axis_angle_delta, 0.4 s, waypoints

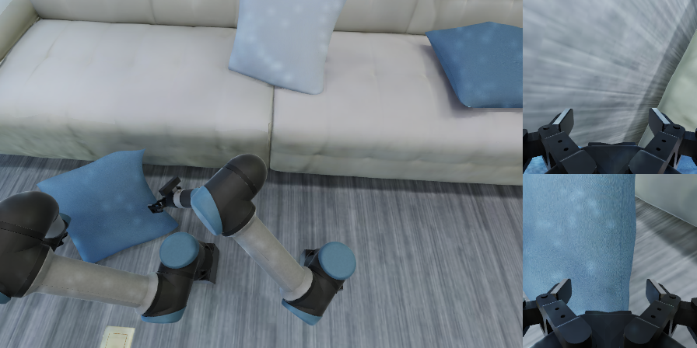R 240 451 156, 14 83 -54, 86 -37 -34, 85. L 113 849 126, 70 0 -72, 66 37 65, 85. Camera -156 -19 1214, 46 3 -89, 6 -100 0

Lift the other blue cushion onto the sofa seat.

right position: -0.1 2.3 -1.0; rotation: -0.25 0.97 -0.05 0.1
left position: 0.5 -1.1 0.3; rotation: -0.17 -0.93 0.33 0.2
